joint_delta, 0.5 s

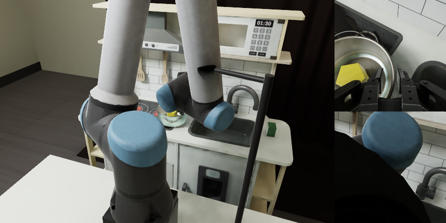R joints -213 -75 151 -182 -57 -61, 449 26 37, 49 33 -81, 54 -84 -1, 22. Camera -379 -203 520, 82 30 -49, 35 -94 1

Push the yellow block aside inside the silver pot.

R507500508484497508536
